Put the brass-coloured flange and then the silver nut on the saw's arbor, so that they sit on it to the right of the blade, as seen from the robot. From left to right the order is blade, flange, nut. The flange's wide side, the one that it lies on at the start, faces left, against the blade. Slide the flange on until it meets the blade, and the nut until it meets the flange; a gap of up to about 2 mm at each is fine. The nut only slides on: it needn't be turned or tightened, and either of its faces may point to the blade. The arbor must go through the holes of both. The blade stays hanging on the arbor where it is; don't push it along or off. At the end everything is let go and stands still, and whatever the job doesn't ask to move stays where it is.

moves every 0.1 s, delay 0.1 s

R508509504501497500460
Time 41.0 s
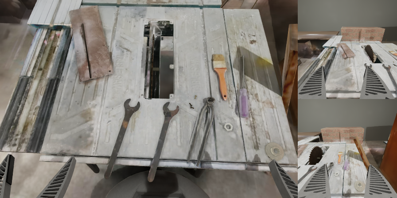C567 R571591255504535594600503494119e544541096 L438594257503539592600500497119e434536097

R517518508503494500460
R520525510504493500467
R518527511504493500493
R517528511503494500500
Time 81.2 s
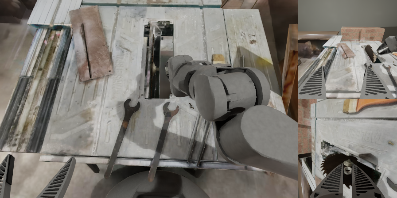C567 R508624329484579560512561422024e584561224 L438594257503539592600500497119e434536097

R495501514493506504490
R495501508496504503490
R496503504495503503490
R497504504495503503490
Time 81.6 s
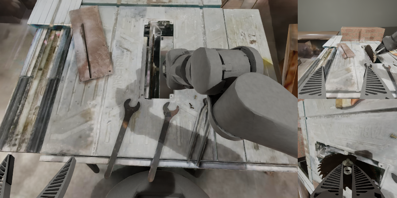C567 R507626332483583553504554416024e579558228 L438594257503539592600500497119e434536097

R498503505495503503490
R497503503495503503490
R497502504496503503490
R497503504496503502490
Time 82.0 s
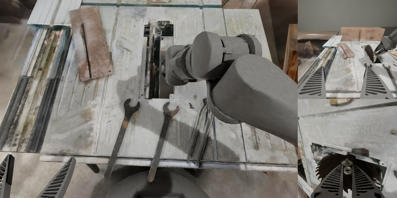C567 R506627333482586548499549413024e576558229 L438594257503539592600500497119e434536097

R498502503496502502490
R498499502
R500499502
R500499501
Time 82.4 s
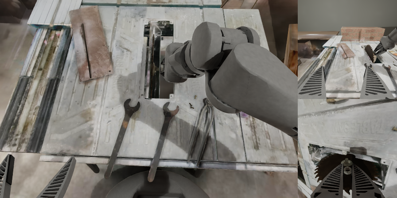C567 R505628334481587545496545411024e573557230 L438594257503539592600500497119e434536097

hold
hold
hold
hold
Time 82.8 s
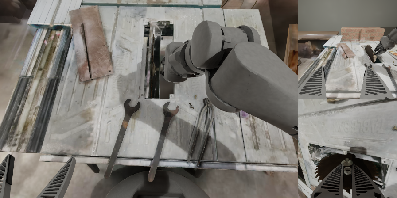C567 R505628334481587545496545411024e573557231 L438594257503539592600500497119e434536097

hold
R501510506
R501519512
R499525514
R498525511e479510494
R498517506e484510494
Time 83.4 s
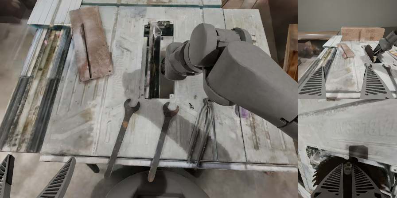C567 R506634340481587546495546411024e569558231 L438594257503539592600500497119e434536097

R497519500
R498517503
R499515506
R498510503
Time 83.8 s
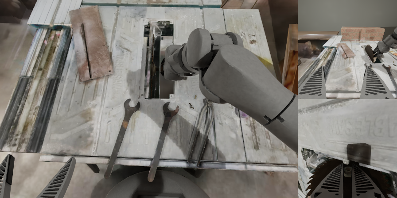C567 R506640342481587545495545411024e564560230 L438594257503539592600500497119e434536097

R498508502
R498508502e490504496
R498508502e489504496
R497511498
